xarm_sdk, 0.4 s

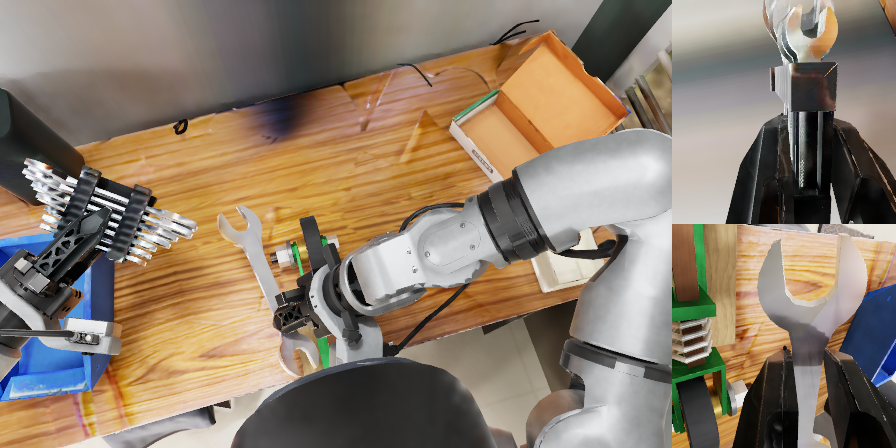R 184 41 112, 4 58 -81, -12 81 57, 17. L 304 180 210, 60 -80 -3, 12 13 -99, 19. Camera 87 15 698, 30 -8 -95, -27 -96 0
right.set_servo_cartesian([184.3, 41.1, 112.4, 145.0, 6.1, -175.7])
right.set_gripper_position(183)
left.set_servo_cartesian([303.6, 180.0, 210.1, -91.7, 9.8, -143.4])
left.set_gripper_position(203)

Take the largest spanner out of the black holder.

right.set_servo_cartesian([197.2, 53.4, 97.9, 155.3, 7.2, -178.0])
right.set_gripper_position(0)
left.set_servo_cartesian([303.7, 180.2, 210.1, -91.8, 9.8, -143.3])
left.set_gripper_position(0)
